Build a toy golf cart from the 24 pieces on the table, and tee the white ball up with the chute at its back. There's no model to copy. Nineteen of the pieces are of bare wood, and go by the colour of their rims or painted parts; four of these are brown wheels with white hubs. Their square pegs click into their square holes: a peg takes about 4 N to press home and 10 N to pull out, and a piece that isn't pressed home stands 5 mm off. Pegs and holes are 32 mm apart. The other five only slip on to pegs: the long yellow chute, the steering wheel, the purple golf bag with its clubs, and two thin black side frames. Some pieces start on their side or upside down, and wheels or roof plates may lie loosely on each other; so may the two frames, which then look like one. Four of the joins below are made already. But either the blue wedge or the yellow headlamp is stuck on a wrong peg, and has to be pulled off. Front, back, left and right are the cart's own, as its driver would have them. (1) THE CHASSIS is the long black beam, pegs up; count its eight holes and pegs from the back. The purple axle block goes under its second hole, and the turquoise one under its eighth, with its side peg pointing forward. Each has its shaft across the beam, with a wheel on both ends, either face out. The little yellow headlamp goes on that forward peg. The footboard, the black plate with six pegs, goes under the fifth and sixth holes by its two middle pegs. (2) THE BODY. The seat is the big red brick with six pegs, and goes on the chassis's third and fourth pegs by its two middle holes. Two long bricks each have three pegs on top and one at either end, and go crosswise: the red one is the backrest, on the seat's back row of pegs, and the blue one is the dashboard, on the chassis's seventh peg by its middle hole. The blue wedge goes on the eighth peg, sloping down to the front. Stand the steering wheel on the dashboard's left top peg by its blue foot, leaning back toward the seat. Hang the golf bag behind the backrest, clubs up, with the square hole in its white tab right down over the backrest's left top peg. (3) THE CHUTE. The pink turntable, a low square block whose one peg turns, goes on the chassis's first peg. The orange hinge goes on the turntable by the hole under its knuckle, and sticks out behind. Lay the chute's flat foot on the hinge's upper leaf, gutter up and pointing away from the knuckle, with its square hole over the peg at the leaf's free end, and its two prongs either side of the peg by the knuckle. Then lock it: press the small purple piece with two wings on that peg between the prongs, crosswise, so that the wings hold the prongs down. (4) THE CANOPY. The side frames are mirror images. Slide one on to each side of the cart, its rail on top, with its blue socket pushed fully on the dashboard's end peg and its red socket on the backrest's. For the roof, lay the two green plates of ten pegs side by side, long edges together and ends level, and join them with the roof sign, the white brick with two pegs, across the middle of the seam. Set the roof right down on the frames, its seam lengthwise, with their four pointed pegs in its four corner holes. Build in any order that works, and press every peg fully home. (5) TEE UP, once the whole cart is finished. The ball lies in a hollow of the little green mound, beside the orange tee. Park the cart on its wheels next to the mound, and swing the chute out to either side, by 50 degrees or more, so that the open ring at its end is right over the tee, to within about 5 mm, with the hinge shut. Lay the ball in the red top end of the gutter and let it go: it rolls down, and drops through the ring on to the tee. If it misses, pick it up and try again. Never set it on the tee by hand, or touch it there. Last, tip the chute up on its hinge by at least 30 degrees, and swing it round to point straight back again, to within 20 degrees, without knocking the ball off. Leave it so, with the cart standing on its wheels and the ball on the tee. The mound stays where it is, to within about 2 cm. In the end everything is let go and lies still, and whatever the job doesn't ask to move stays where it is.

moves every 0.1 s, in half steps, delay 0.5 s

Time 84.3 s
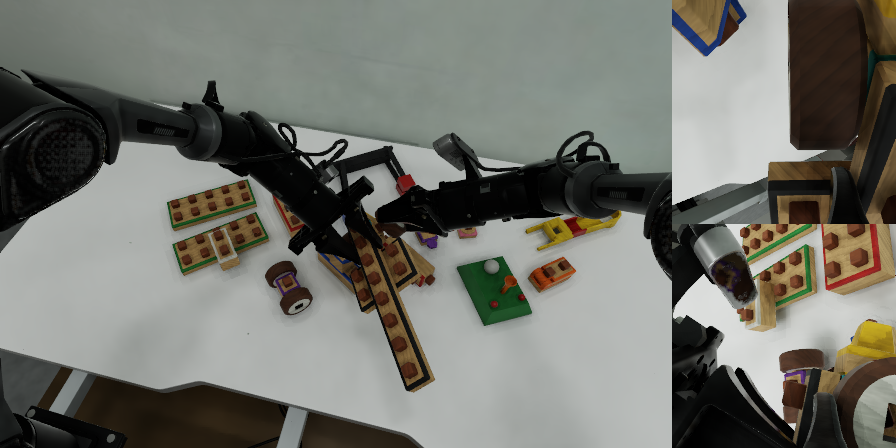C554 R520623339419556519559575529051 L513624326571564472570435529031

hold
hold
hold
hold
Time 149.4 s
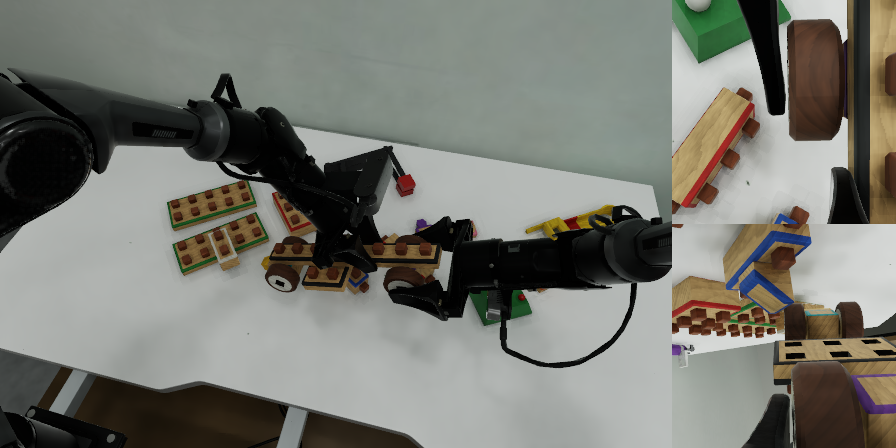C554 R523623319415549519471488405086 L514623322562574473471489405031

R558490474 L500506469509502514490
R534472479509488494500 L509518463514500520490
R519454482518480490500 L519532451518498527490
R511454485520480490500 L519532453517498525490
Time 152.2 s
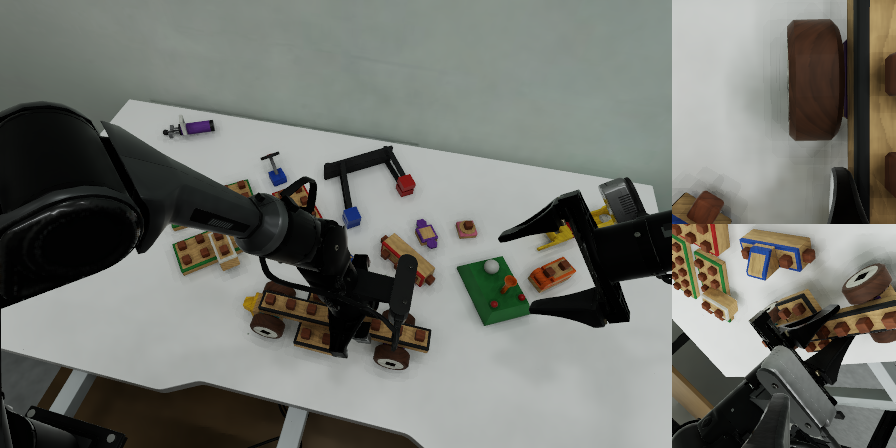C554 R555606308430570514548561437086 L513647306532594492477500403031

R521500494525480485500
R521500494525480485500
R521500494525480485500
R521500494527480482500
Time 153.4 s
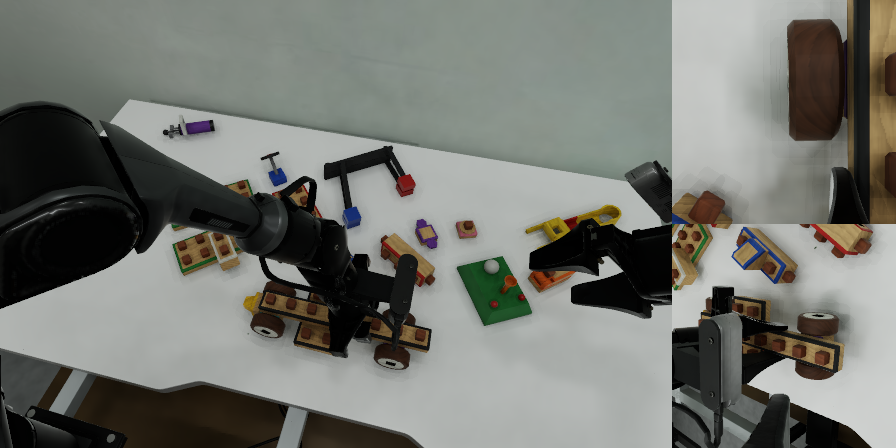C554 R564605305439576524577564492086 L513647306532594492477500403031

R506500499
hold
hold
hold
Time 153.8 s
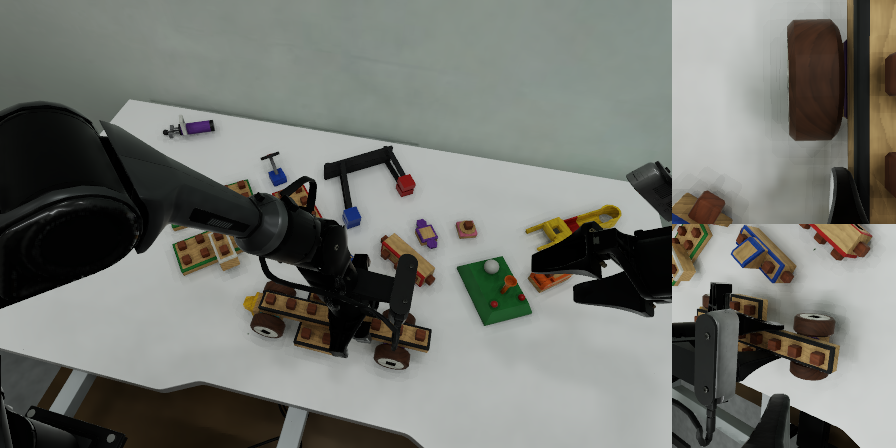C554 R564605305440576524577563493086 L513647306532594492477500403031

hold
hold
L502504500
L502508500
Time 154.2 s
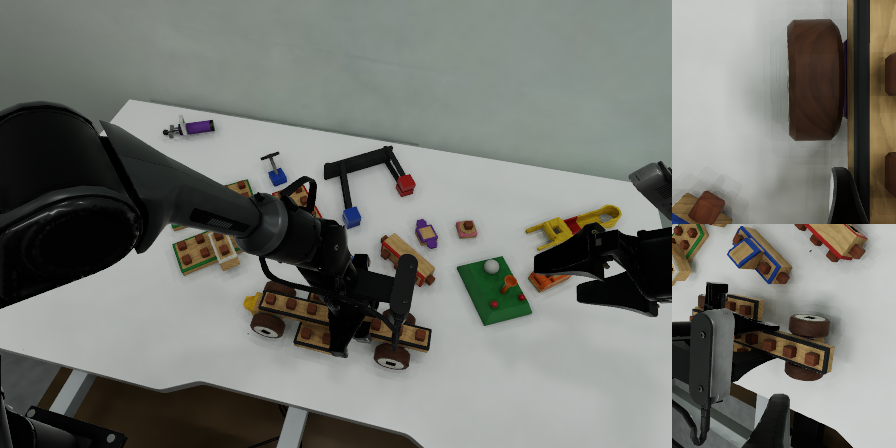C554 R565604305441577525578562494086 L513647306532594492477500403031

L504512499
L504516499
L502516500
L500512500
L500510500
L500508500
L500508500
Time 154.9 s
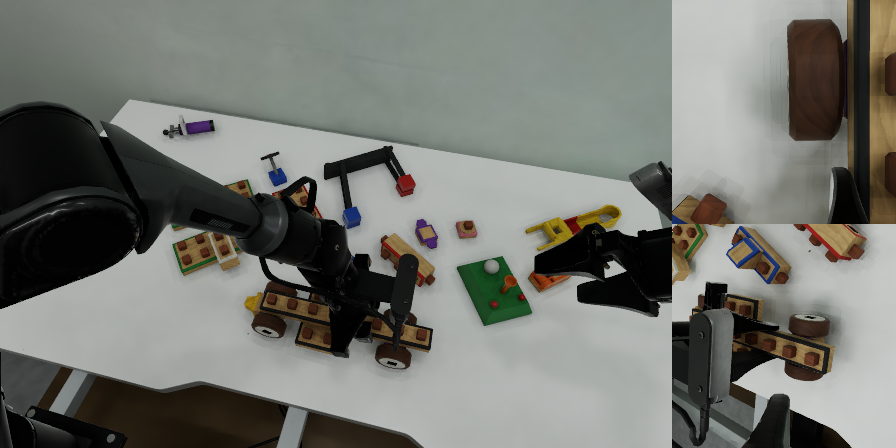C554 R565605305441577525578562494086 L513647306533594493477501403031

L500506500
hold
hold
hold
L502502502500502500514
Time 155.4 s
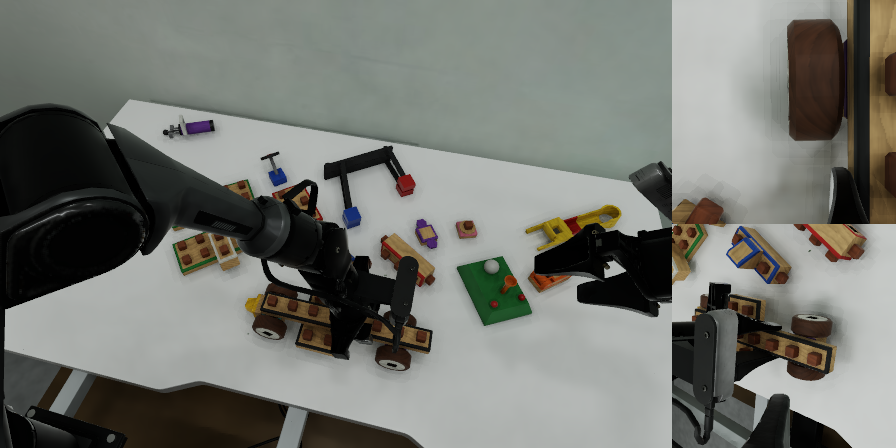C554 R565605305441577525578562494086 L513648306533594492477500403031

L500502502500502500511
L500502500500502500508
L496504499
L495504497
L495504497
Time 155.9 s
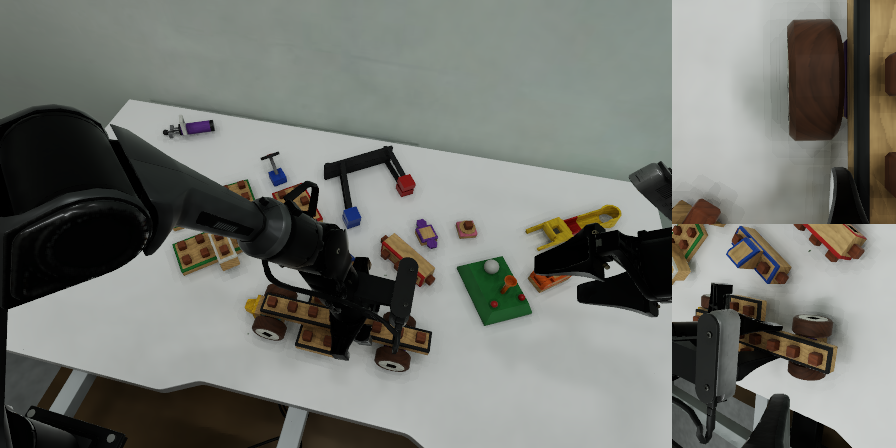C554 R565605305441577525578562494086 L514648306533594492476500403037

L495504497
L495504497
L496502499
L496502499
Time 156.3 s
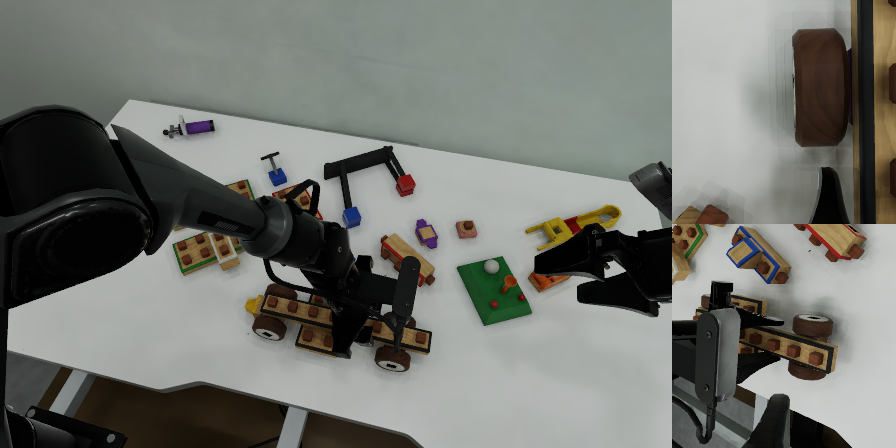C554 R565605305441577525578562494086 L514648306533594492476501403041

hold
L488474500500498502505
L478446502500500502505
L476416513504506507500
L479400525509512513500
L481416539515518522500
L486436550518524529500
L485458554521528532500
L485472556521528534500
L483488555522528536500
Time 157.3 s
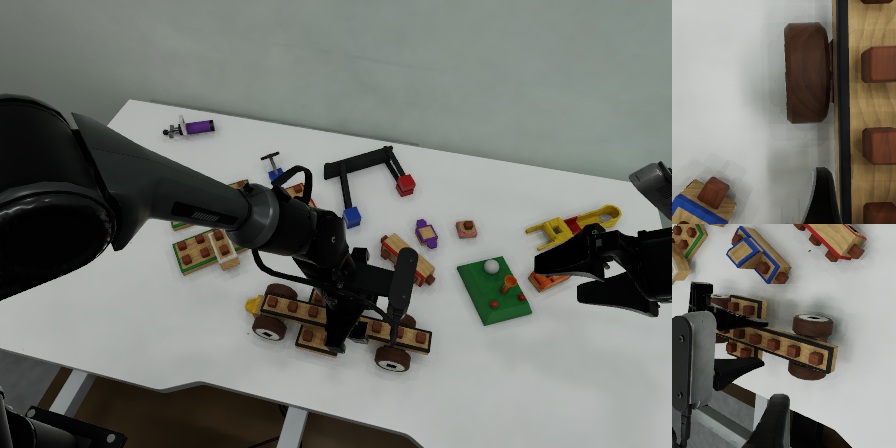C554 R565605305441577525578562494086 L511637308528596492472501404045

L484494552522528536500
L486500552522530536500
L487502554522530536500
L487510554522530536500
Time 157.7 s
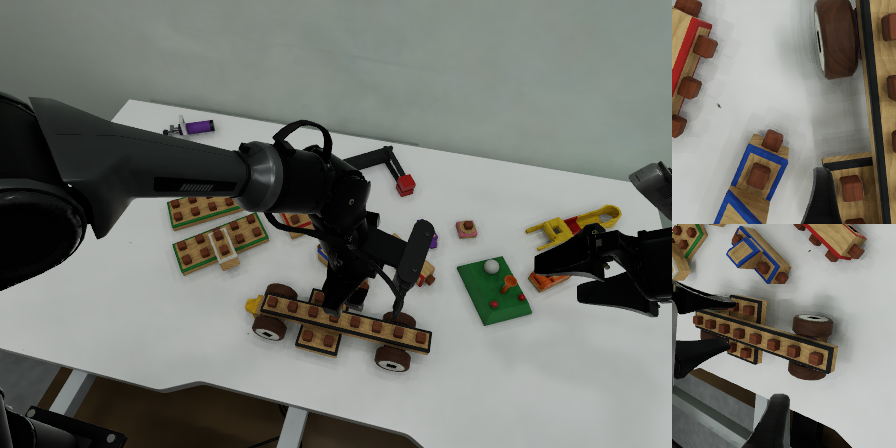C554 R565605305441577525578562494086 L510630316514599499459505409045

L488514551521530534500
L491510537515522523500
L495512527512516518500
L498514521511512512500
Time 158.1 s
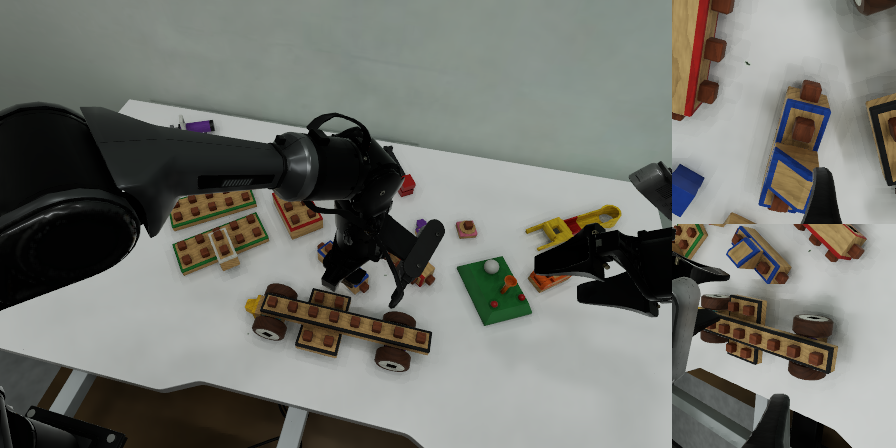C554 R565605305441577525578562494086 L508631324496600508445504417045

L500516518510510510500
L499516516508510509500
L503512516507508507500
L506508517507508505500
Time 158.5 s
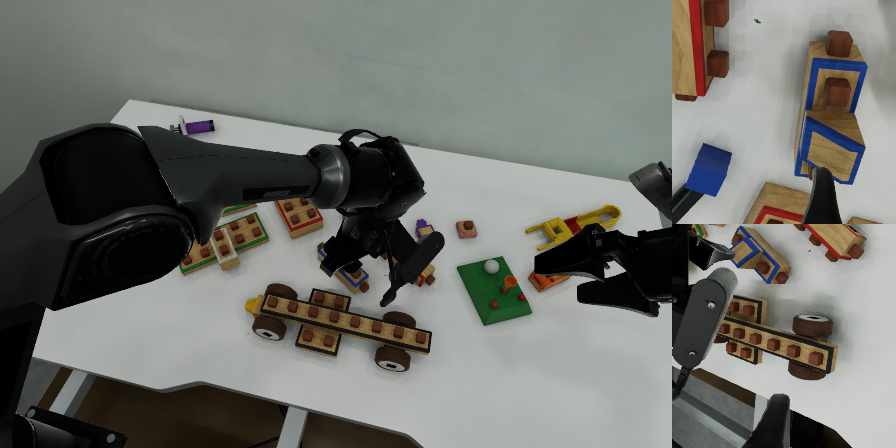C554 R565605305441577525578562494086 L506635330482597517434501425045

L506508517507508505500
L505508515509508504500
L507506513507508505500
L508500511506506501500
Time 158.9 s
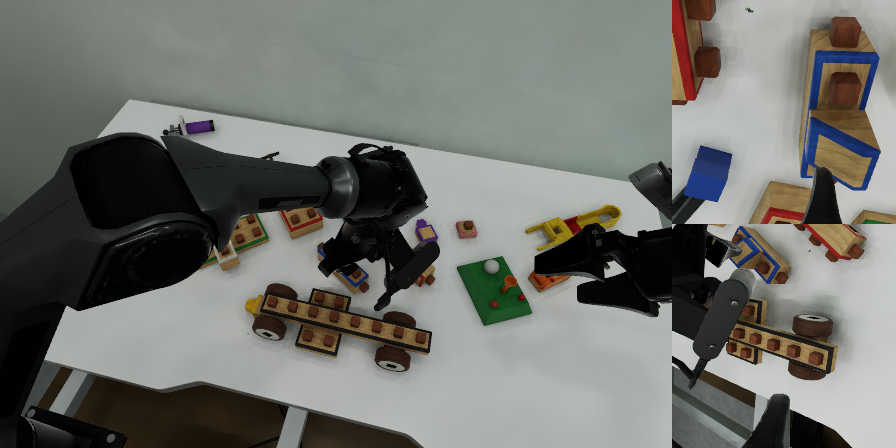C554 R565605305441577525578562494086 L504638332478596519431499427045

L508496511506506499500
L508492509506504499500
L508492509506504499500
L506492507
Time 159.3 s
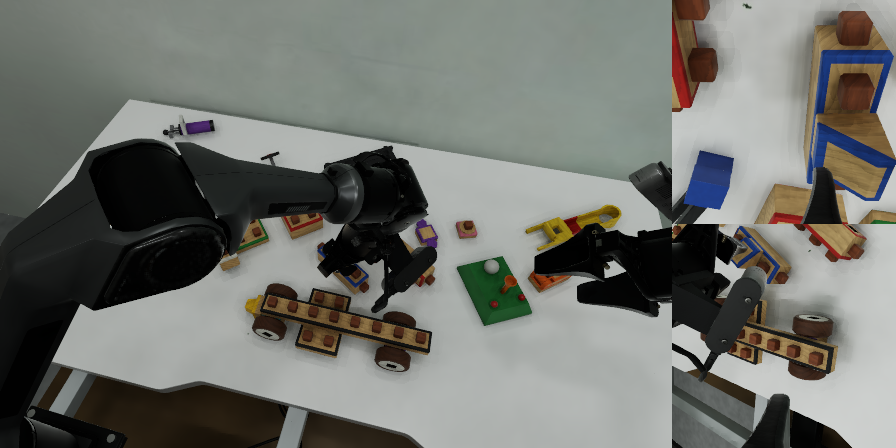C554 R565605305441577525578562494086 L504641333475594522429498429045

L506492507
L505494505
L505494503
L504494501
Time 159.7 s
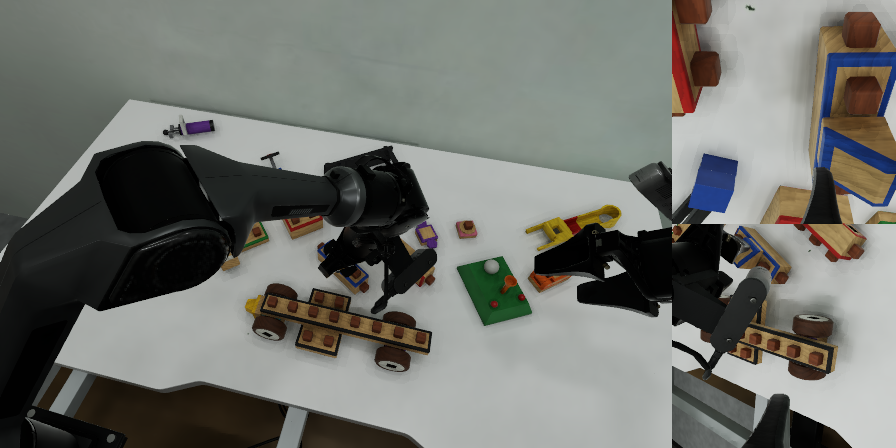C554 R565605305441577525578562494086 L504641333476594522429498430045

L502496502
L502496502
L502496502
hold
